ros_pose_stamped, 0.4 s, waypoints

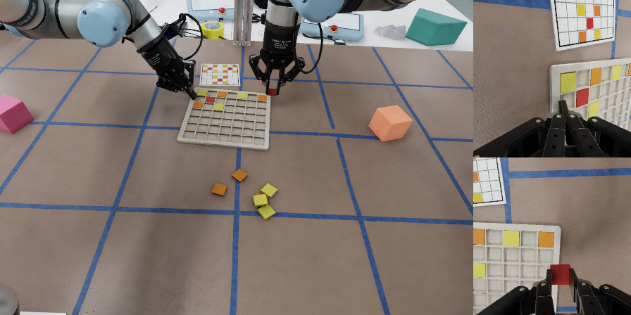R 647 -85 65, 0 0 -100, -2 -100 0, 25. L 670 129 20, -4 -54 -84, -7 -83 55, 0. Camera 14 7 500, 67 -1 -75, 3 -100 3
right_pose: {position: {x: 0.6468, y: -0.0849, z: 0.0654}, orientation: {x: -1.000, y: 0.011, z: 0.002, w: 0.001}}
right_gripper: {position: 0.0246}
left_pose: {position: {x: 0.6699, y: 0.1291, z: 0.0201}, orientation: {x: 0.958, y: -0.040, z: -0.008, w: 0.285}}
left_gripper: {position: 0.0000}

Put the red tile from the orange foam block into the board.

right_pose: {position: {x: 0.6583, y: -0.0336, z: 0.0279}, orientation: {x: -0.999, y: 0.039, z: 0.002, w: 0.001}}
right_gripper: {position: 0.0000}
left_pose: {position: {x: 0.6687, y: 0.1298, z: 0.0179}, orientation: {x: 0.958, y: -0.039, z: -0.011, w: 0.284}}
left_gripper: {position: 0.0001}
